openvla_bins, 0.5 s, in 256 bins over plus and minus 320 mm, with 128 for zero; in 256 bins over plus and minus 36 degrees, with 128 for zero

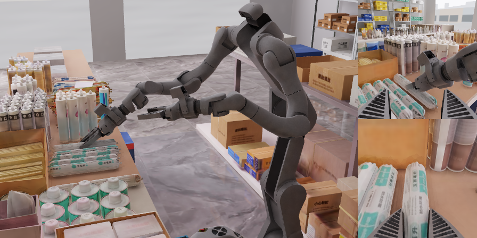R -445 121 1974, -76 65 -1, -29 -33 90, 37. L -141 -22 1817, -89 11 44, 39 -32 86, 80. Base. Camera 825, 0 -94 -34

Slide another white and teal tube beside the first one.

128 128 128 127 128 129 117 128 128 128 128 128 128 174 128 128 128
